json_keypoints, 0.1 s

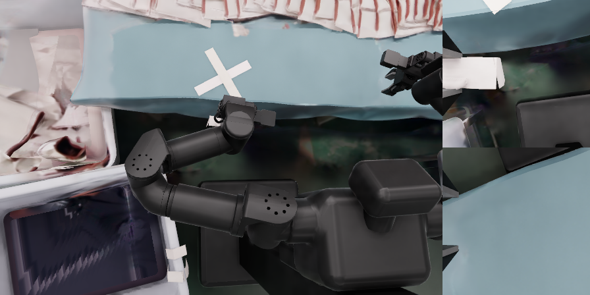R 444 -349 101, 0 0 -100, 94 -34 0, 54. L 299 257 77, 1 0 -100, -99 15 -1, 34. Camera 73 447 1149, 13 -16 -98, -2 -99 16
{"right": {"points": [443.3, -349.6, 221.3, 408.8, -336.7, 101.3, 478.3, -361.8, 101.4]}, "left": {"points": [297.8, 256.8, 196.8, 272.6, 260.8, 76.6, 325.5, 252.5, 77.1]}}

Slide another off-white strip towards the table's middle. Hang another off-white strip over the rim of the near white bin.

{"right": {"points": [443.3, -349.7, 221.4, 408.5, -336.5, 101.4, 478.6, -361.7, 101.4]}, "left": {"points": [253.2, 302.8, 193.8, 243.8, 304.5, 73.7, 263.6, 301.5, 73.8]}}
